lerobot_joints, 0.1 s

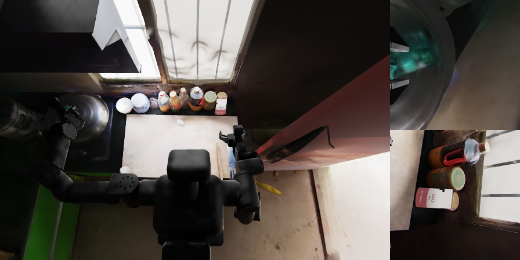R joints 23 -9 -10 -161 -21 82 -2, 359 -227 260, 80 12 -58, 14 -99 0, 107. L joints -65 91 -82 -82 113 17 32, 460 718 280, 57 50 -65, 65 -76 -1, 36. Camera -3 -21 1403, 30 0 -95, 1 -100 0
{"right_j1.pos": 23.2, "right_j2.pos": -8.9, "right_j3.pos": -10.2, "right_j4.pos": -161.1, "right_j5.pos": -20.9, "right_j6.pos": 81.8, "right_j7.pos": -1.7, "right_grip.pos": 100, "left_j1.pos": -64.8, "left_j2.pos": 90.7, "left_j3.pos": -82.4, "left_j4.pos": -82.0, "left_j5.pos": 113.0, "left_j6.pos": 16.8, "left_j7.pos": 31.5, "left_grip.pos": 34}

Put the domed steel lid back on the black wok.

{"right_j1.pos": 23.2, "right_j2.pos": -8.9, "right_j3.pos": -10.2, "right_j4.pos": -161.1, "right_j5.pos": -20.9, "right_j6.pos": 81.8, "right_j7.pos": -1.7, "right_grip.pos": 100, "left_j1.pos": -66.1, "left_j2.pos": 86.0, "left_j3.pos": -81.1, "left_j4.pos": -72.1, "left_j5.pos": 113.0, "left_j6.pos": 18.8, "left_j7.pos": 31.1, "left_grip.pos": 0}
